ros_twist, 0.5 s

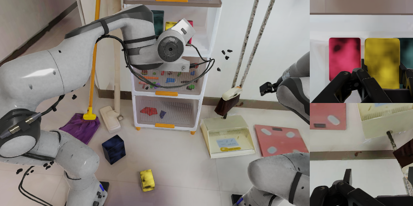R 350 -432 408, 50 1 -87, -1 100 0, 89. L 410 42 623, 94 2 -34, -2 100 2, 47. Camera -424 30 1002, 74 7 -66, 9 -100 1

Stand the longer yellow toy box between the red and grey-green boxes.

right_twist: {linear: {x: 0.000, y: 0.000, z: 0.000}, angular: {x: 0.00, y: 0.00, z: 0.00}}
right_gripper: {position: 0.089}
left_twist: {linear: {x: 0.025, y: 0.007, z: -0.014}, angular: {x: 0.00, y: 0.00, z: 0.00}}
left_gripper: {position: 0.007}
